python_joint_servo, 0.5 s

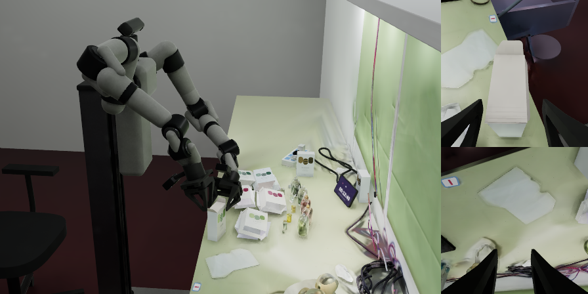R joints -76 90 -95 -102 -73 -31 -16, 305 -431 188, 32 -9 -94, 28 96 0, 32. L joints -25 6 -63 -81 6 10 -46, 324 -254 99, -27 -83 -48, -95 30 1, 59. Camera 471 -1756 857, -9 94 -34, 100 9 0
right.servo_j([-1.320, 1.576, -1.650, -1.784, -1.275, -0.543, -0.272])
right.gripper.move(0.032)
left.servo_j([-0.444, 0.108, -1.104, -1.410, 0.108, 0.173, -0.810])
left.gripper.move(0.059)

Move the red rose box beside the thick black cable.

right.gripper.move(0.031)
left.servo_j([-0.402, 0.041, -1.085, -1.280, 0.051, 0.093, -0.833])
left.gripper.move(0.051)
